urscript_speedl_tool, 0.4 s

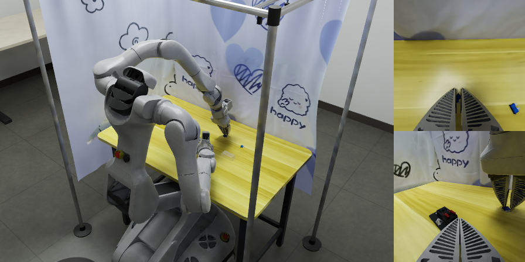R 24 1220 1691, -7 34 94, 99 10 3, 0. L 164 1220 1763, 26 91 32, 77 0 -64, 10. Camera 1239, 0 56 83, 100 0 0

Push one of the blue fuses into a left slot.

speedl(in_tool([0.000, 0.000, 0.000, 0.00, 0.00, 0.00]), a=5) # right
rq_move(255) # right
speedl(in_tool([-0.049, 0.000, -0.023, 0.00, 0.00, 0.00]), a=5) # left
rq_move(233) # left
